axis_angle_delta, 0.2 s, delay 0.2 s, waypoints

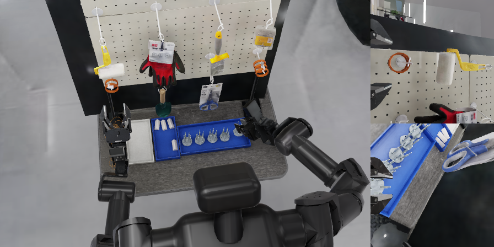R 541 -192 114, 58 40 -71, 56 -83 0, 27. L 553 274 353, 87 -1 50, -1 -100 0, 62. Camera -262 144 1761, 45 -6 -89, -14 -99 0

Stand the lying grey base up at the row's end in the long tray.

right position: 0.1 -0.1 -1.4; rotation: 0.72 0.68 0.16 0.8; gripper: 0.0
left position: 1.1 0.1 0.6; rotation: -0.71 -0.34 0.61 0.1; gripper: 6.1
